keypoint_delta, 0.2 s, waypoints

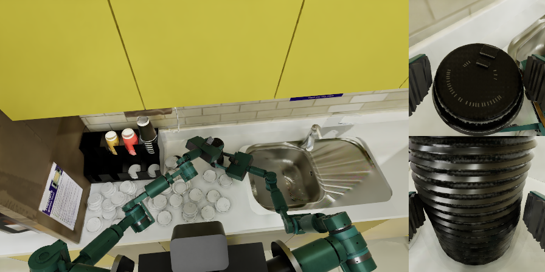R 68 1249 691, -84 26 48, 50 0 87, 77. L 33 1087 700, 50 57 65, 79 1 -61, 72. Camera 1300, -2 82 57, 100 2 0

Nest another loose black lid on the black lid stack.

R500500500503500504498500496 L500526501495500503502501497
